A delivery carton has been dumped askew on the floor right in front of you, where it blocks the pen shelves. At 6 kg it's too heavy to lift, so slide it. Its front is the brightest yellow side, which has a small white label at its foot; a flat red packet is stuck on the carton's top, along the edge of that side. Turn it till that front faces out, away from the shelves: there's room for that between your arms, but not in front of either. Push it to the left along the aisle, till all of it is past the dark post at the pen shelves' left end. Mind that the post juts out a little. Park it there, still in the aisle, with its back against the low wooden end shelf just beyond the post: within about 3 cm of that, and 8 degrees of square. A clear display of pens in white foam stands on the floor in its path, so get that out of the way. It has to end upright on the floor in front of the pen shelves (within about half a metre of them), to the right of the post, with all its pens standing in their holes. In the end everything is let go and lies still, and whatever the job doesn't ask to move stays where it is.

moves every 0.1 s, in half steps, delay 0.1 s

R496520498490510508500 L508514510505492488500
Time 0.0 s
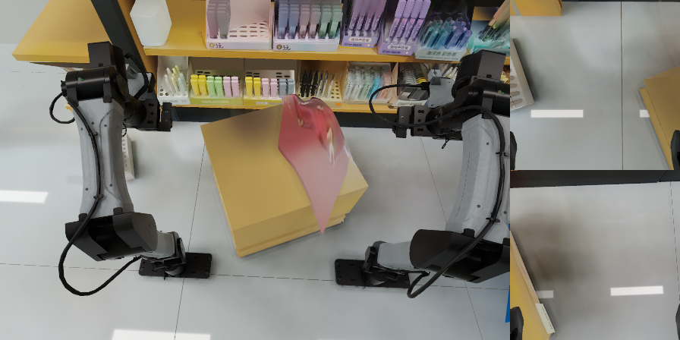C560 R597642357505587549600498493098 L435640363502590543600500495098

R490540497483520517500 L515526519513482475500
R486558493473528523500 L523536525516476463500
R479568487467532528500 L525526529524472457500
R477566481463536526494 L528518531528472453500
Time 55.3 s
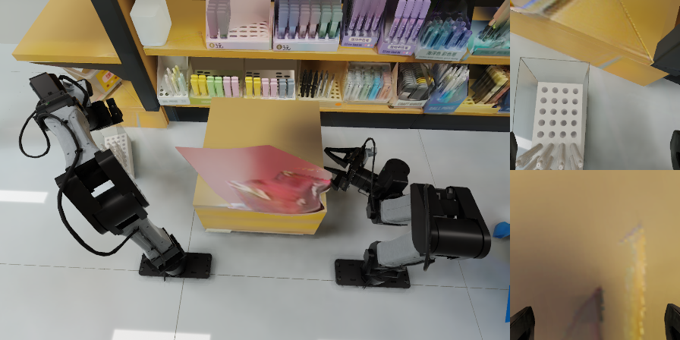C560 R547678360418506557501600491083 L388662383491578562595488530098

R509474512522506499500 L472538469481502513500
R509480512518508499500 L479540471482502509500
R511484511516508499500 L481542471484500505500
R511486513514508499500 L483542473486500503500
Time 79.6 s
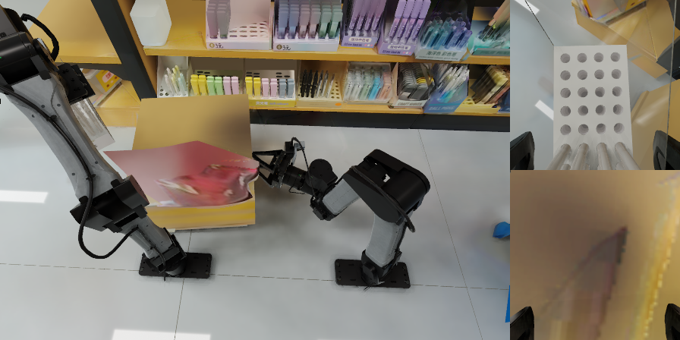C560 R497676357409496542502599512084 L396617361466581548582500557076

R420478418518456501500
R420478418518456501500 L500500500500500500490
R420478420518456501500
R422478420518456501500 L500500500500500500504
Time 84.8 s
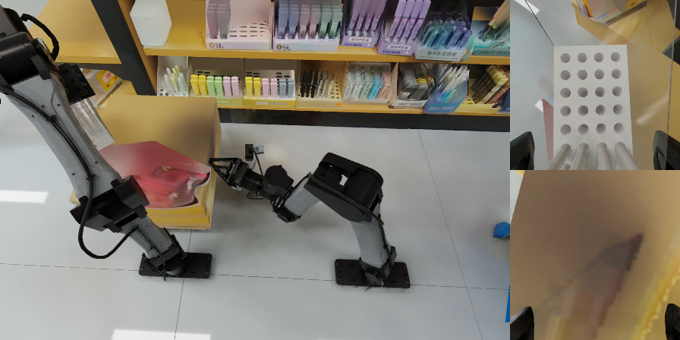C560 R467676354410490541503596529084 L396617361466581548582500557076

R422506430502468492500
R430498429504468496500 L500500500500500500490
R436490429506468500500
R453490448506476500500 L500500500500500500504
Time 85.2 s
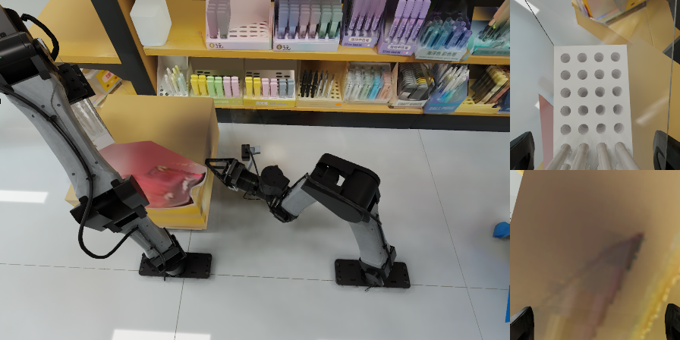C560 R465676353409490541503595530084 L396617361466581548582500557076

R462490462506482502500
R471490471506488502500 L500500500500500500490
R475492479504492502500
R481492485504494502500 L500500500500500500504
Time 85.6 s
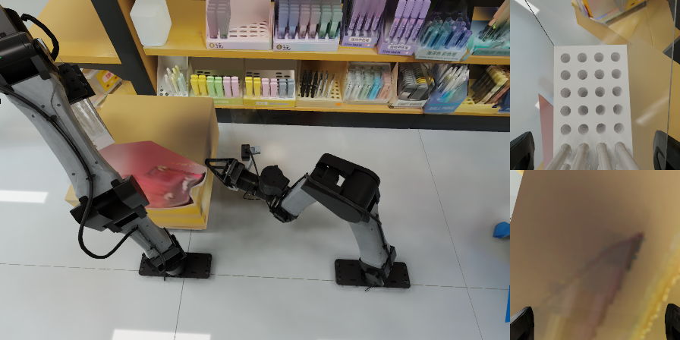C560 R465676353409490541503595530084 L396617361466581548582500557076

R486494491504496502500
R488494495504498502500 L500500500500500500490
R492496498504500502500
R494496504504504502500 L500500500500500500504
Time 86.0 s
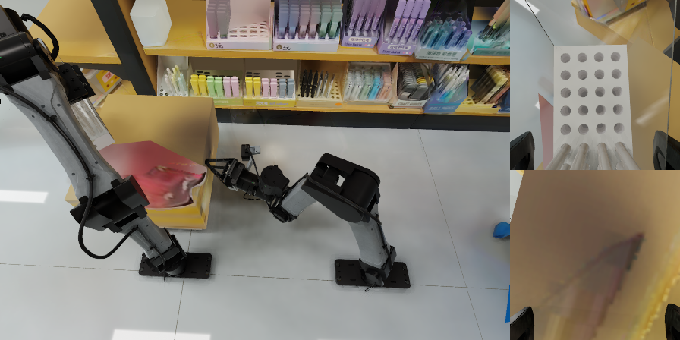C560 R465676353409490541503595530084 L396617361466581548582500557076

R498496508
R500498508502506502500 L500500500500500500490
R498498508
R498500506 L500500500500500500504
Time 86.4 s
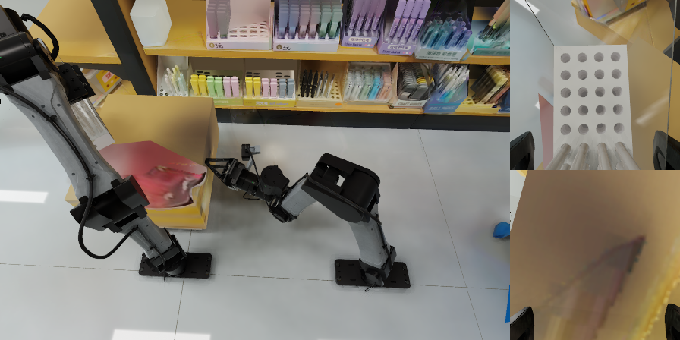C560 R466675354410489542503595531084 L396617361466581548582500557076

R496502506
R496502504 L500500500500500500490
R500500500
L500500500500500500504
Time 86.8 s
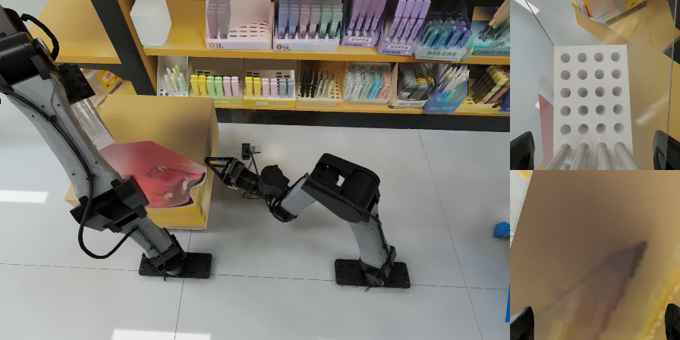C560 R466675354410489543503595531084 L396617361466581548582500557076

hold
L500500500500500500490
hold
L500500500500500500504
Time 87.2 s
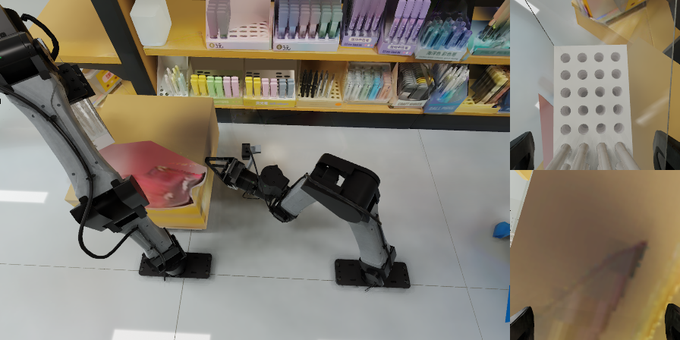C560 R466675354411489543503595531084 L396617361466581548582500557076

hold
L500500500500500500490
R525500515504502492500 L517500511500506500490
R552498531505506484500 L533500520500512500504
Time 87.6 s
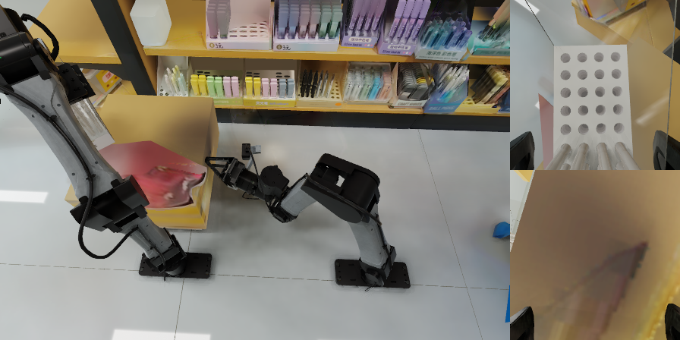C560 R466675354411489544503595531084 L396617361466581548582501557076

R558500533505506482500 L535500522500514500500
R572494538507508478500 L543500526500516498490
R572496534507506474500 L547500526500518498490
R580506532504506468500 L558500531500522498504
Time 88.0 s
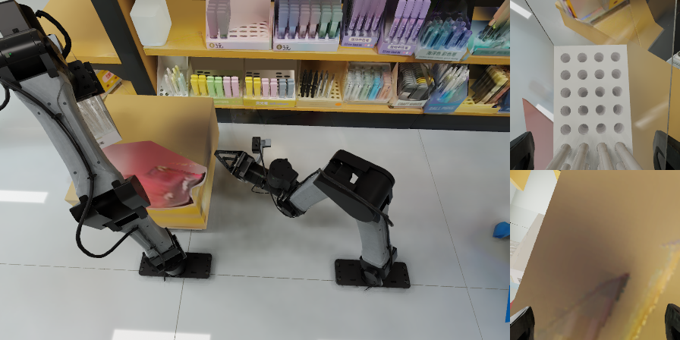C560 R475674361413495549514593535084 L403617365471581551587501549076

R561508525503504474500 L543500524500516498500
R563516519501504470500 L549500522500518498490
R569524513498502468500 L559500525500522498490
R585526514498504464500 L576500530500528498504
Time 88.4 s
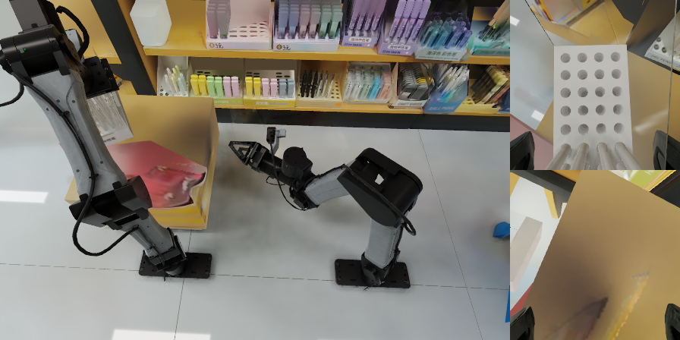C560 R486673366415504553527589536084 L411617370476581554592501539076

R569518513499504472500 L559500523500522498500
R570522507497502470500 L559500519500522498490
R574532500494502468500 L565500517500524498490
R590532498494502464500 L581500520500528498504
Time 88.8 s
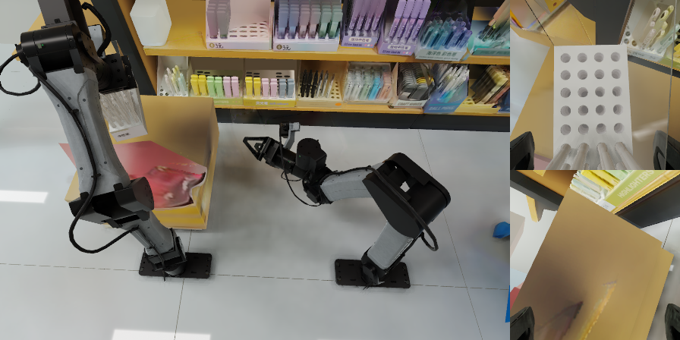C560 R497673370419513557539584537084 L421617373484581557596501527076

R574526498495502472500 L565500515500522498500
R574530492493502472500 L563500511500522498490
R575536484491502470500 L565500509500522498490
R589538482488502467500 L578500508500528498504
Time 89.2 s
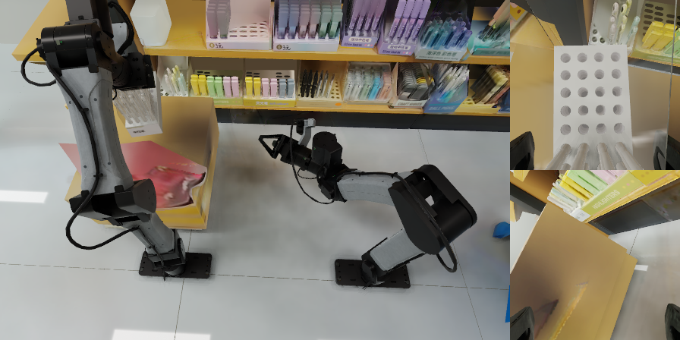C560 R510674372424522561551579535084 L432617376491581558599501514076

R573528486491502474500 L564500507500522498500
R573530484491502474500 L562500503500522498490
R577538478489502473500 L568500501500524498490
R591536477488504469500 L584500498500528498504
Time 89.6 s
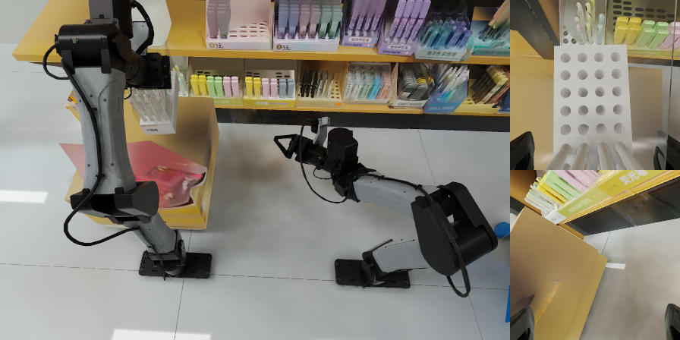C560 R522675372430531564562572532084 L443617376499581559600501501076

R573528480489502477500 L566500499500522498500
R571528478489502477500 L562500495498522498490
R573528478489502475500 L566500491498524498490
R589518482491504472500 L580500488500528498504
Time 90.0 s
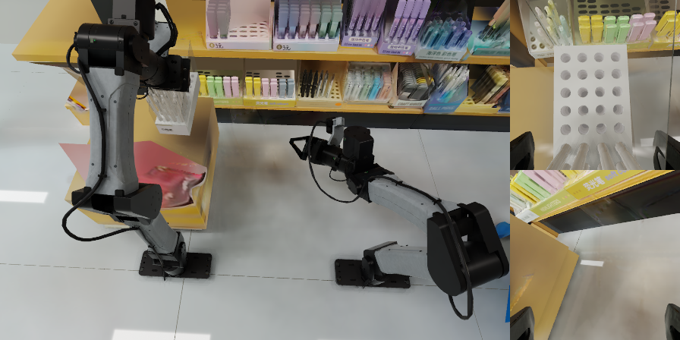C560 R535677372438541567572564528084 L454616376507581559599501488076

R567510483493502480500 L566502489498524498500
R565504485495502480500 L561502485498522500490
R567500485495502478500 L565502483498524500490
R581494486497504476500 L579502478498528500504
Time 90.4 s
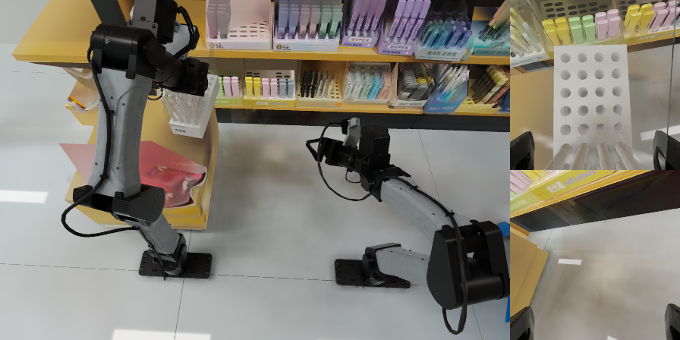C560 R548678372447549569580555523084 L465616374515581557597501474076

R566490489499504482500 L563502481498522498500
R561494485497502482500 L557504477498522498490
R565496481497502482500 L561504475498522500490
R579488484499504478500 L572504466498528500504
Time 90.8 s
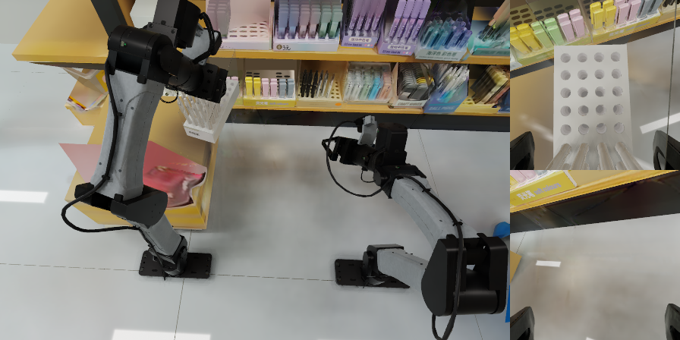C560 R560677372457553572587545519084 L475617370522581555592501462076

R563488485499504484500 L561502473498524498500
R557488481499502484500 L555504471498522498490
R563490477497502482500 L558504465498524498490
R577486476497504480500 L570506456498528500504
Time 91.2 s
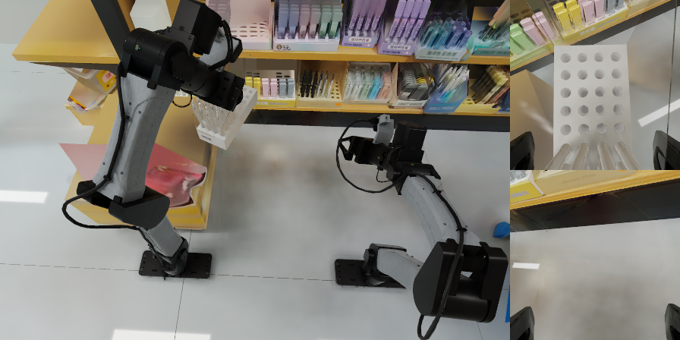C560 R573676372467557575593535514084 L485617366529581551587501450076

R561484481499502484500 L556502463500524498500
R555486475497500484500 L550502463500522498490
R557490471497500484500 L550504459500522498490
R571486468497504482500 L562504449500528498504
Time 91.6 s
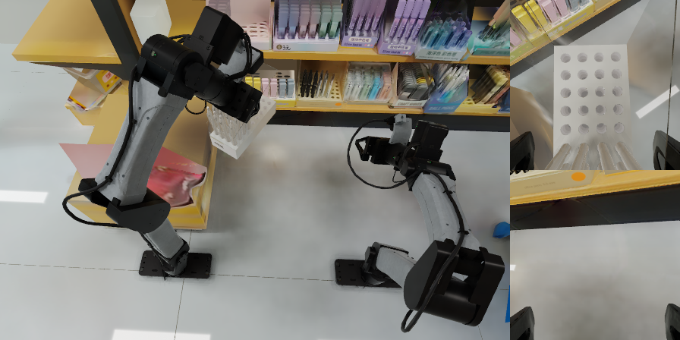C560 R585674370477560577597524509084 L495618359535581546579501439076

R555486473497502486500 L550504457500522498500
R550486467497500486500 L544508458500522498490
R554486463497500486500 L546514456500522498490
R566486459495504484500 L553520445500526498504
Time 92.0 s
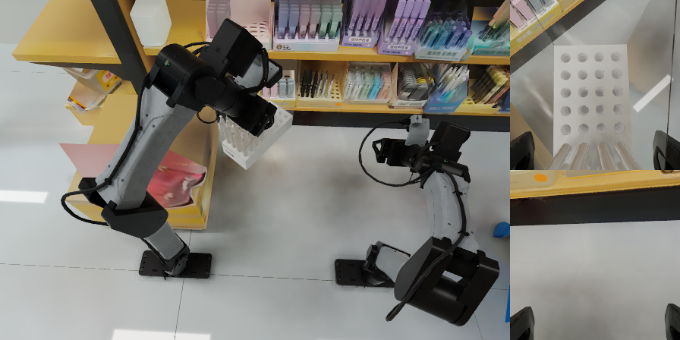C560 R598673367488563577599514504084 L503620352540582541571501429076

R548486466497502488500 L546512456502522498500
R542486464495500488500 L547516470502518496490
R548490458495500488500 L553522477502518496490
R564488449495504486500 L565534475500520498504
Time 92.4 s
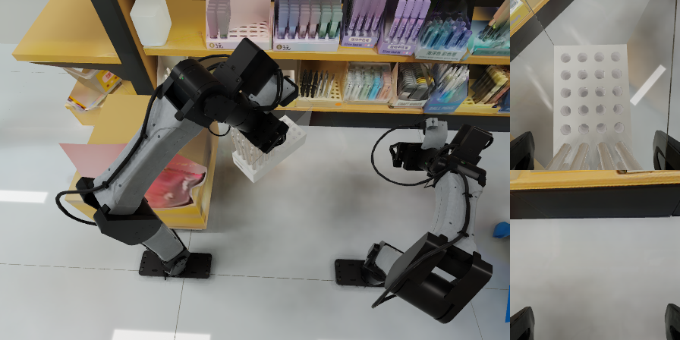C560 R609671363498564577600504500084 L510624345545582536562501421076

R544490460496500490500 L555524481502516496500
R511496475496496498500 L558528491502514496490
R487500487496492504500 L564538497502512496490
R482502491498494508500 L574546494500514498504
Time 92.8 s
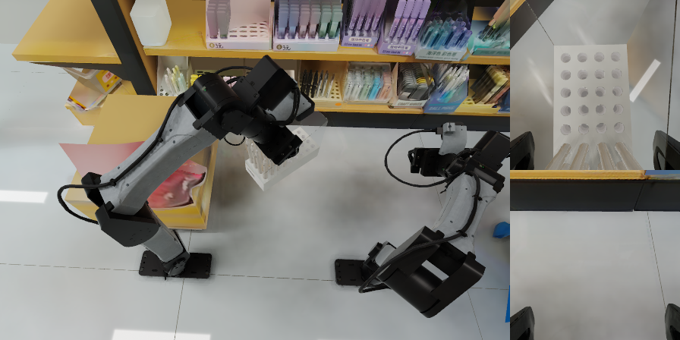C560 R618669358505565576600496496084 L518630342547582532555501416076

R484500493498496508500 L578556496500514498500
R486498495500496508500 L580562504500512498490
R486498495500496510500 L578568506500510500490
R488498495500498508500 L574572506500510498504
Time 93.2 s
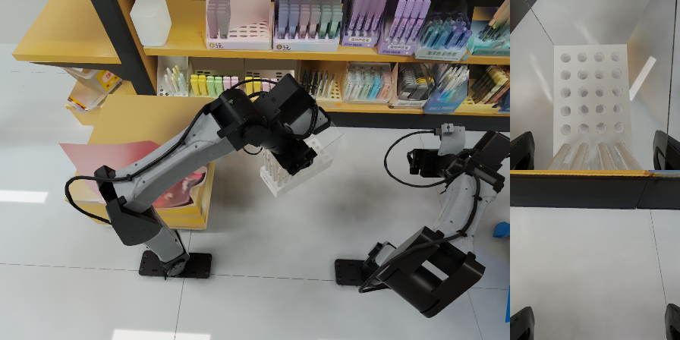C560 R616670358503566575600497498084 L528639341549583528549501413076

R490496497500498506500 L572574504500508498500
R494496498 L566574505500508498490
R498496500 L562578505500508498490
L558582505500506498504
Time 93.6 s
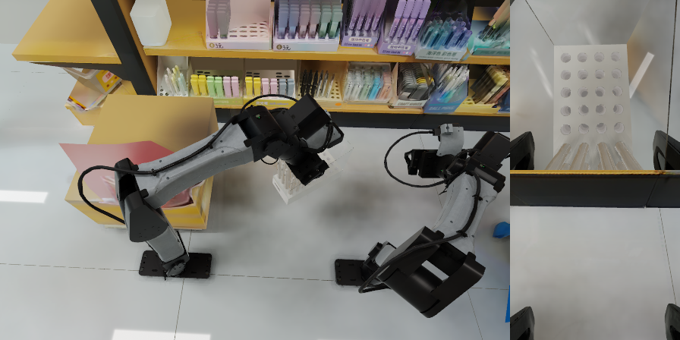C560 R615670358500566575600500500084 L536651341549583526546501411076

L552584503500506498500
L546586502500506498490
L542588502
L536588500500504498504
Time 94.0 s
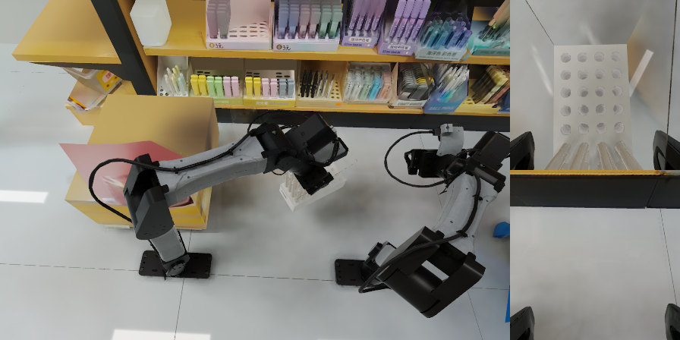C560 R615670358500566575600500500084 L541665341549584525544501410076

L532584500
L526574501500504498490
L520564501
L518552499500502498504
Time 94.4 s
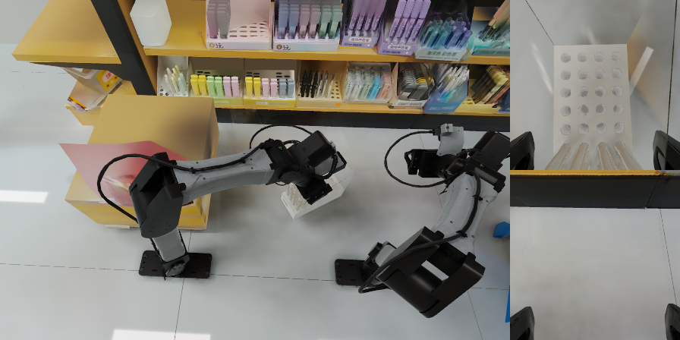C560 R615669358500566575600500500084 L543677341549584524543501410076

L516540499
L514534497498502500490
L512534497
L508536498498502502504
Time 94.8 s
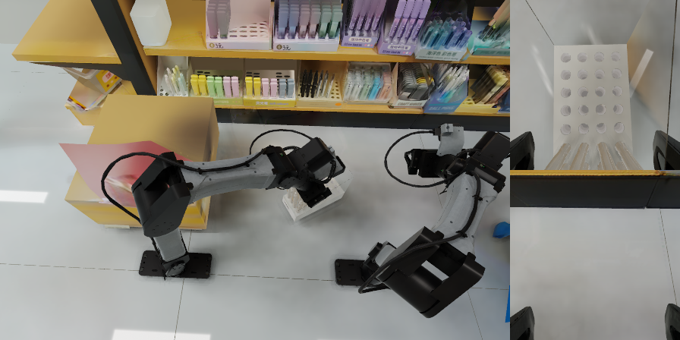C560 R615669358500566575600500500084 L544681341550583524543501410076

L506540496
L504538496498502504490
L506536496
L506534496498502502504
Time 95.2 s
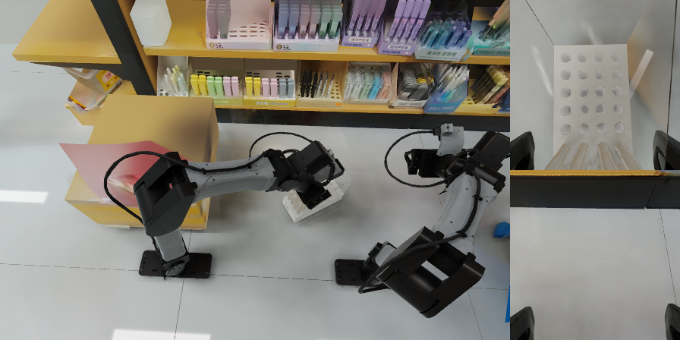C560 R615669358501566575600500500084 L544684341550583524543501410076

L506530496
L504526496496502504490
L504520496
L504518496496502504504
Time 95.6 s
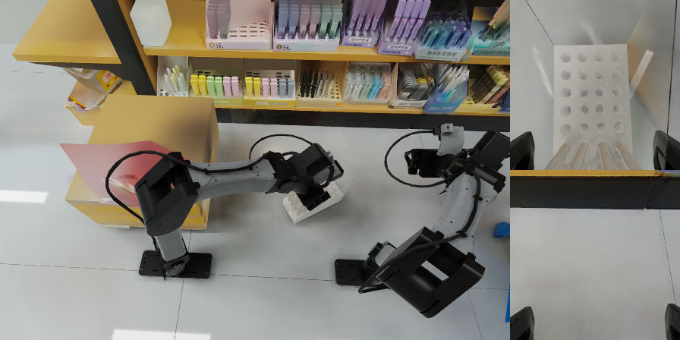C560 R615669358501566575600500500084 L544686341550583524543501410076

L504516496
L504516496498502504490
L504514496
L504506498498502500504
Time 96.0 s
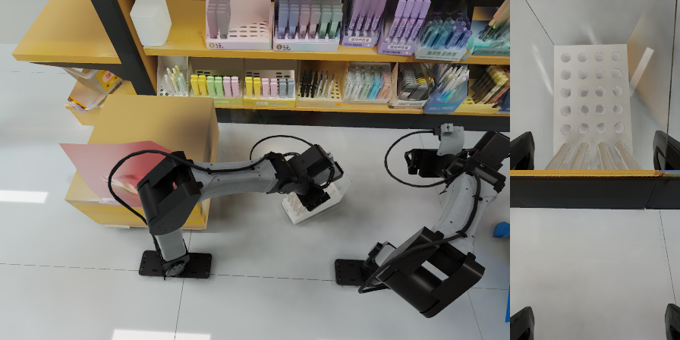C560 R615669358501566575600500500084 L544688341549584524542501409076

hold
L502500498500502500490
L502500500500500500524
L502500500500500500524
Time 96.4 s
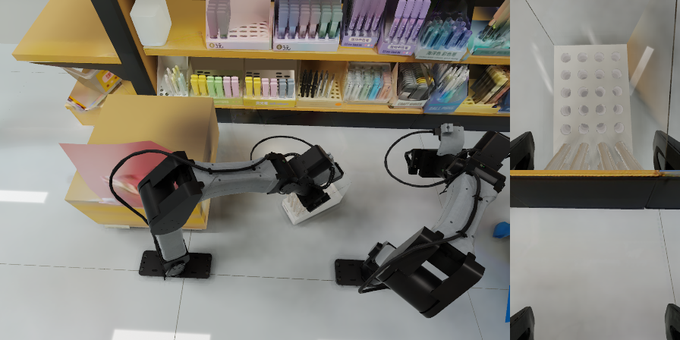C560 R615669358501566575600500499084 L544688341549584524542501409082

L500502500500500500517
L498504498
L496506498
L496506496
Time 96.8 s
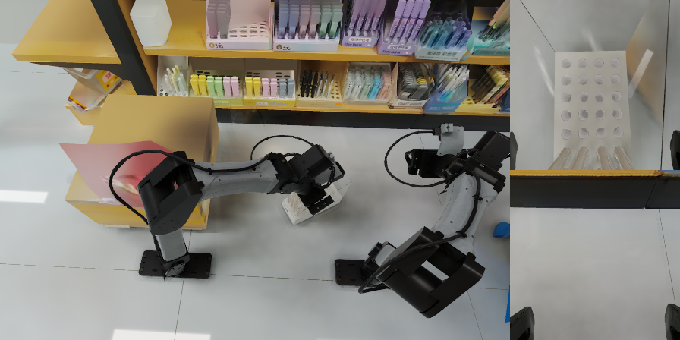C560 R615669358501566575600499499084 L545687341550583524542501409098

L490476495
L484446493
L480420491
L473400489
L444406497507494512500
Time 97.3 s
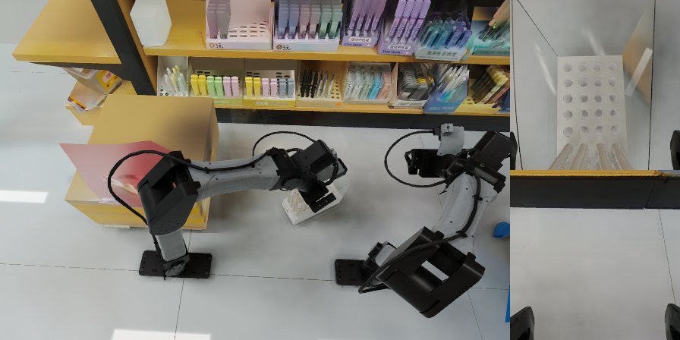C560 R615669358501566575600499499084 L545679341550583524542501409098

L416420506513486525500
L391452513522480539500
L377474520526478547500
L401490515522482537500
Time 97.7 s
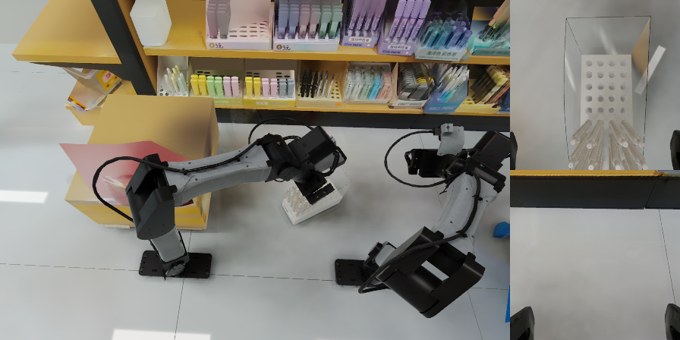C560 R615669358501566575600499499084 L536669342540586533547512412098

L401488519524484537500
L399484519530484539500
L389482520534482544496
L383482520536482546500
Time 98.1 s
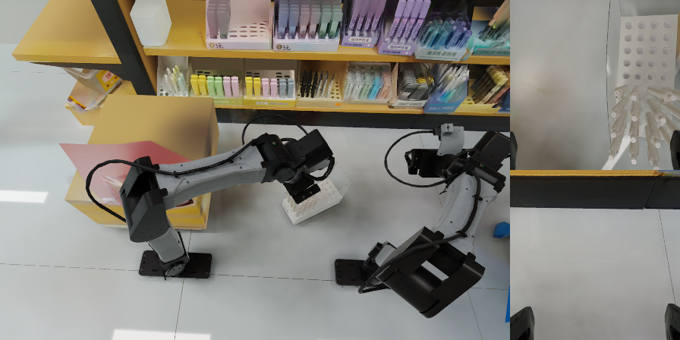C560 R615669358501566575600499499084 L526668344523586545548529418097

L379490522537482550494
L377498522537480552500
L381502522537480554500
L385504524537480554500
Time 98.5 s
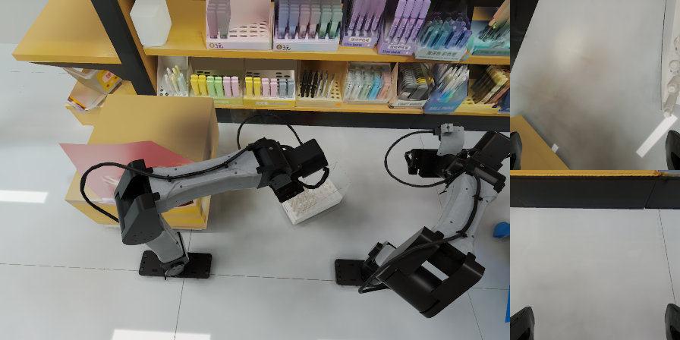C560 R615669358501566575600499499084 L514668346502581558544552427092

L387506526535478554500
L389510528535476554500
L391512529535476554500
L391516529535476556500
